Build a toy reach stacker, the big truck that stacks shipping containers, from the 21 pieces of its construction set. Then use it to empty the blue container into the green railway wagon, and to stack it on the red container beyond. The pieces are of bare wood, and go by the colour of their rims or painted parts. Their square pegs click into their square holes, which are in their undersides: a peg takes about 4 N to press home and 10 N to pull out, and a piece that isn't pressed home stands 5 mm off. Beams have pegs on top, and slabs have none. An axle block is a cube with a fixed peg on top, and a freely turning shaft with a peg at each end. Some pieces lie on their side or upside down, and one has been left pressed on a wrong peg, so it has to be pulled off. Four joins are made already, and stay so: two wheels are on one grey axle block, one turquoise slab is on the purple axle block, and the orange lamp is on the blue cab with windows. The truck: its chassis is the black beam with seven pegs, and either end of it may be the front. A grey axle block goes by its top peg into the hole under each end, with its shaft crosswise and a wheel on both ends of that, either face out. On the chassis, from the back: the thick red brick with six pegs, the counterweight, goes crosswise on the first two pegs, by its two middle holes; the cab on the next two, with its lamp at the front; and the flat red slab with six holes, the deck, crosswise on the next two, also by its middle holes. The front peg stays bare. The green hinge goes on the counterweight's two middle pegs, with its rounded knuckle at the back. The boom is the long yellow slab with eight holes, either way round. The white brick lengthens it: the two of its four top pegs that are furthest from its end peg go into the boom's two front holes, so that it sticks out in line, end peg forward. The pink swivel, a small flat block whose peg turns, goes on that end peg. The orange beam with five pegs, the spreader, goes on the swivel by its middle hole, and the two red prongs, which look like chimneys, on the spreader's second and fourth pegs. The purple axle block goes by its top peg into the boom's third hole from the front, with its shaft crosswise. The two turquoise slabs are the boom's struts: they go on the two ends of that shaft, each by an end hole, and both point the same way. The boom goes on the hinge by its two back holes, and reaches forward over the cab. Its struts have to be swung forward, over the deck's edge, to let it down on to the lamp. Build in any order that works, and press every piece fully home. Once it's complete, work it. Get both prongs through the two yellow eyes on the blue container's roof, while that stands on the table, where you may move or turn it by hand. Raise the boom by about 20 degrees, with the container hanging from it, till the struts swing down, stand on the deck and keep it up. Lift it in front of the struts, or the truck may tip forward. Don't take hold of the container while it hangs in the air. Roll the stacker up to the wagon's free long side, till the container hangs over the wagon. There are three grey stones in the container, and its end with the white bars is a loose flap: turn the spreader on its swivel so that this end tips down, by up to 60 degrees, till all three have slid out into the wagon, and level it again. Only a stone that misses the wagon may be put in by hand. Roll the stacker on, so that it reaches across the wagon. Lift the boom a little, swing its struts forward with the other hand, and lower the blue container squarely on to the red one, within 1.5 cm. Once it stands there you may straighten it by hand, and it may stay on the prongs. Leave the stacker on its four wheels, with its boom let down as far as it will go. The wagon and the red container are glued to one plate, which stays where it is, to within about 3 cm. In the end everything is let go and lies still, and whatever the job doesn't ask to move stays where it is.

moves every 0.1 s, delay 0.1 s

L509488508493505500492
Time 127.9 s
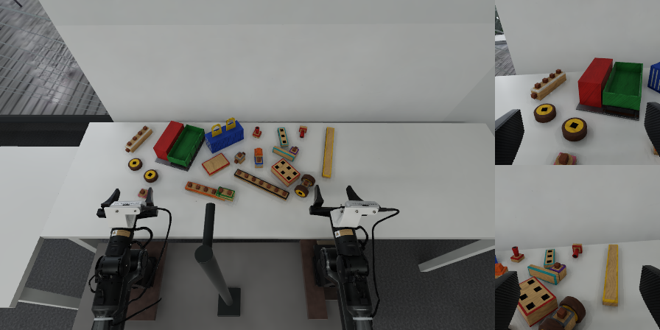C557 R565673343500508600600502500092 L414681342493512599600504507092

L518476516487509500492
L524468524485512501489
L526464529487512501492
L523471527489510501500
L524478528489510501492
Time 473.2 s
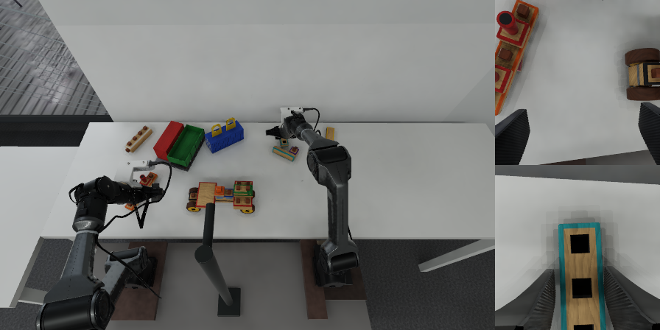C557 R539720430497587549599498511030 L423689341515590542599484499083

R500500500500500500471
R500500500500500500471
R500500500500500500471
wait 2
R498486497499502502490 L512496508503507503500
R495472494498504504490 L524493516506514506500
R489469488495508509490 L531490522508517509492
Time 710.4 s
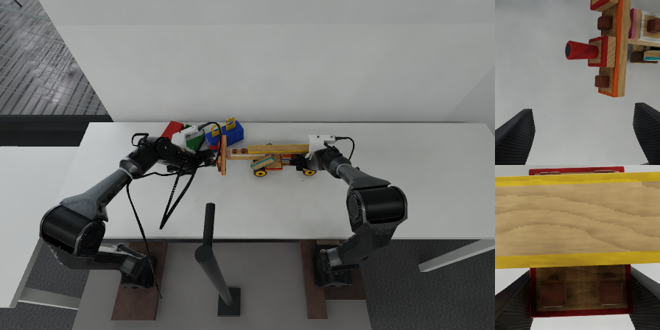C557 R558706383500588547600497504063 L464686363535588531592461506077

L480516504517518516500
L481516505518518517500
L481516505518518517500
L482514506517517516500
L485512507516516515500
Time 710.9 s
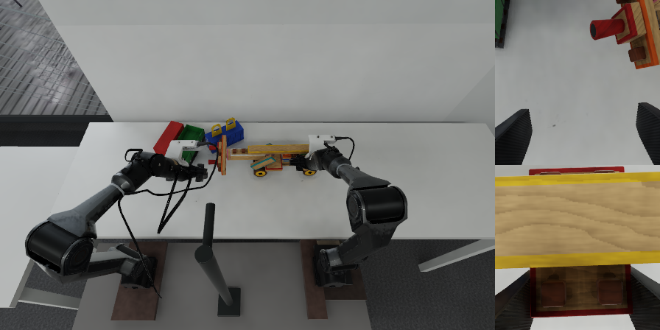C557 R558706383500588547600497504063 L455691358528588539595479479079

L488511509514514513500
L492508511511510510500
L494507512509509508500
L494507512509508508500
L493508512510509509500
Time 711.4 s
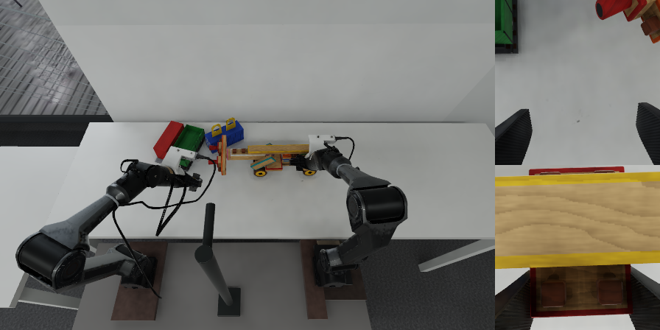C557 R558706383500588547600497504063 L452693356526586543593489466079

L492508512510508509500
L492507512510509509500
L494506513509507508500
L496504515508505506500
L497504516506504505500
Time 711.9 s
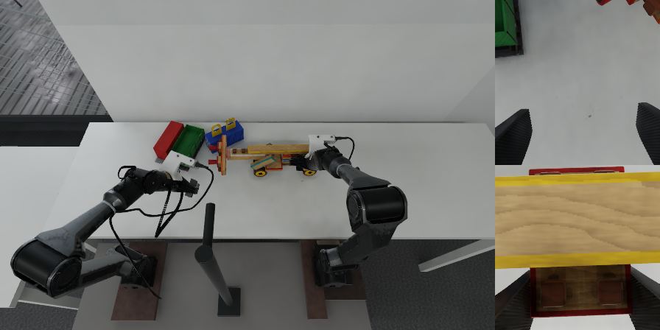C557 R558706383500588547600497504063 L449695355524585546591496459079

L498503516506503505500
L499503516505503504500
L500503515505502504500
L500504513504502503500
L500502510503501502500
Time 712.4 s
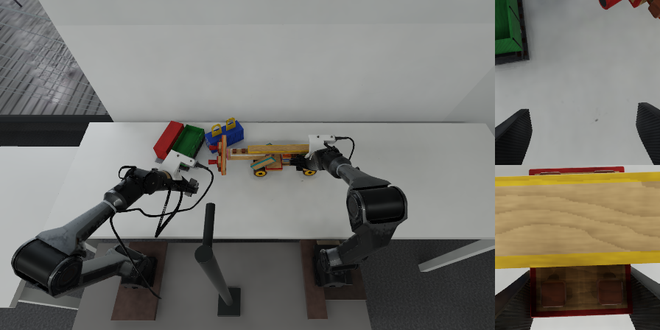C557 R558706383500588547600497504063 L449695357523584549590500457079

L501501506
L501500503
hold
hold
hold
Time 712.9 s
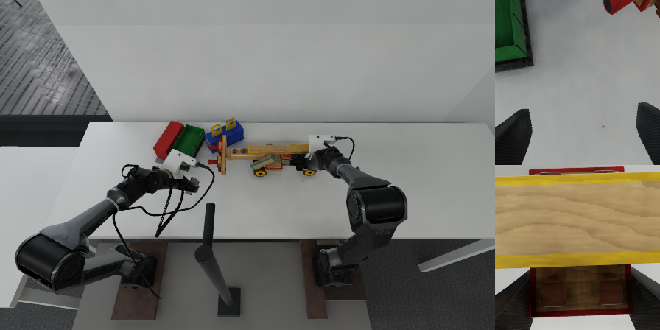C557 R558706383500588547600497504063 L449696359522584550590502457079

hold
R497500500
R494501500
R492501500
R493501500
R496501500
R499501501
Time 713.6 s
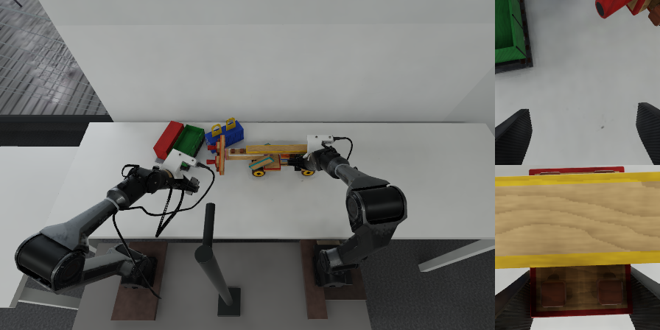C557 R556706383501588547600497504063 L449695359523584550590502456079

hold
hold
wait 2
R499498502
R498494502502500499490
R497495494501505499490
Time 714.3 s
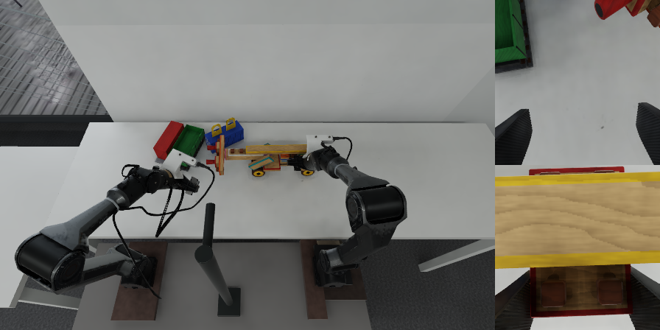C557 R556706383501588547600497504063 L449695359523584550590502457079

R496497486501510500490
R496499480500513501490
R497500478500515502490
R496500477500515502490
R496500477500516501490
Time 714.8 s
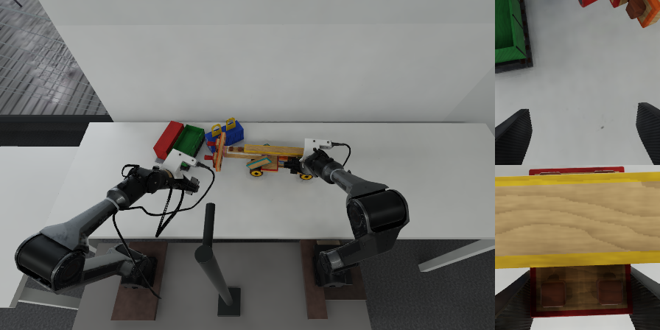C557 R553705377509588547599496489063 L449695359523584550590502457079

R495499477500516501490
R495499478500516500490
R499501484500511500490
R504503490500507500490
R512502493500503499490
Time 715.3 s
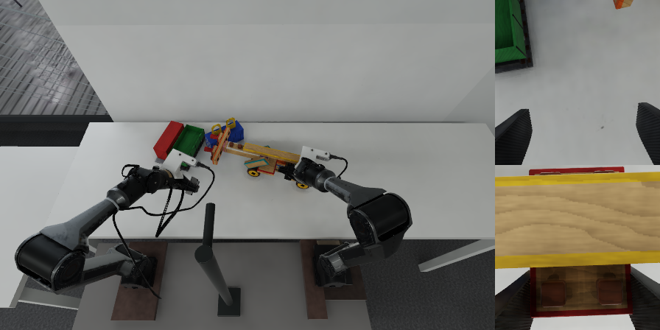C557 R550706370515588545596497473063 L449695359523584550590502457079

R518501493
R522501492
R522501493
R520501494
R517501494
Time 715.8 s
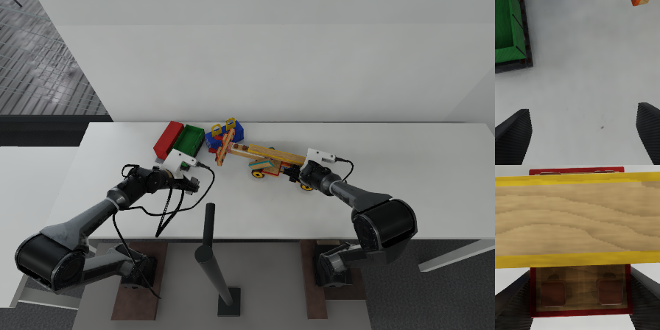C557 R555706368515588545596497473063 L449695359523584550590502457079

R515502495
R514501495
R514501495
R514502495
R511501496
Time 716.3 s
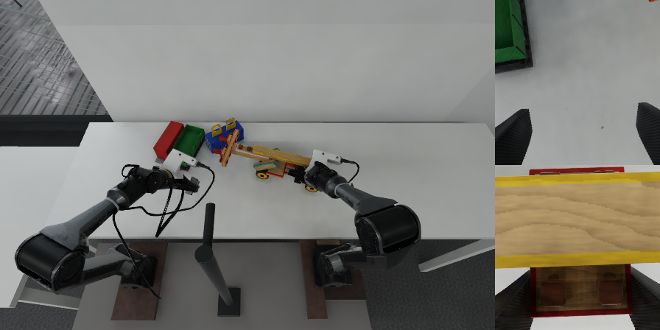C557 R559706367515588545596497473063 L449695359523584550590502457079

R508501497
R506502497
R506501497
R505501497
R505501498
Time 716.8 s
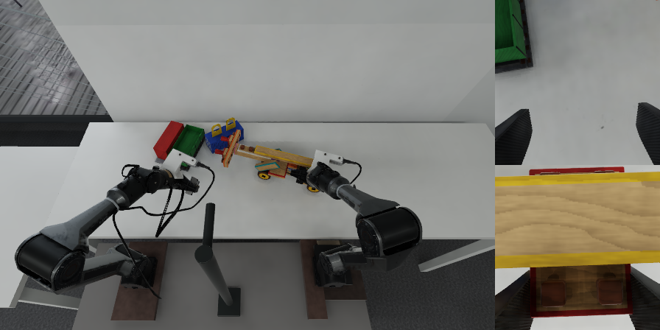C557 R560706366515588545596497473063 L449695359523584550590502457079

R504501498
R503501499
R502501499
R501501499
R501501499
R501501499
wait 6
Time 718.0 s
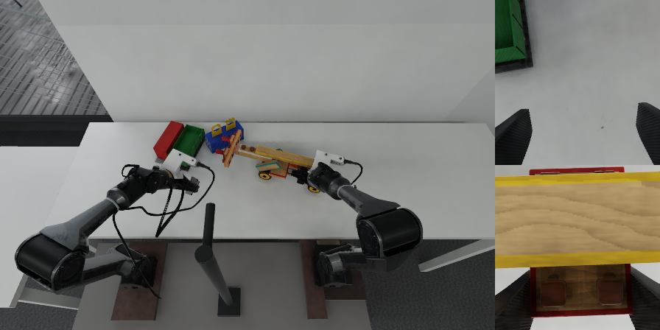C557 R561706366516588545596497472063 L449695359523584550590502457079

hold
hold
hold
L503500514500505501500
L506500529499510501500
L508500538499513501500
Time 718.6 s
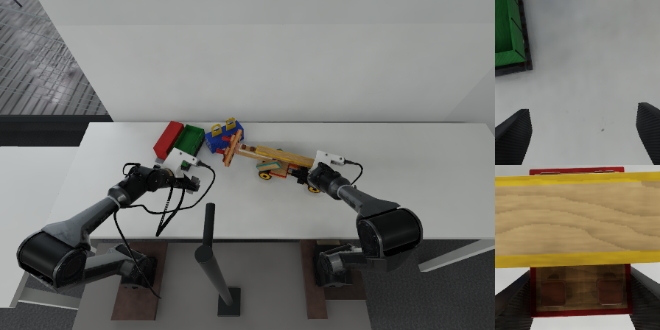C557 R561706366516588545596497472063 L450695363524584549588502453079

L509500540499514501500
L510501538498514501500
L510501535497514501500
L510500535497514500500
L510498534497514499500
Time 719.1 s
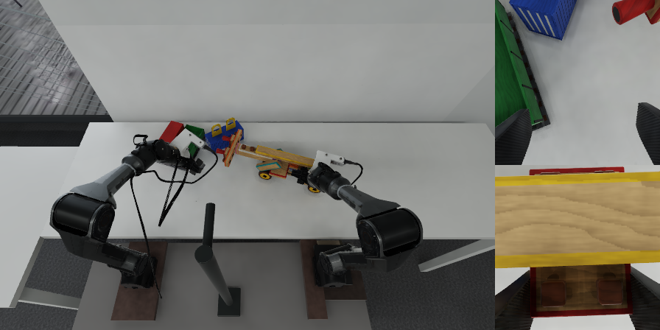C557 R561706366516588545596497472063 L453697382530585543577505437079

L511497533497514499500
L512495533496515499500
L512494532496515499500
L511492528497514498500
L509490515497510497500
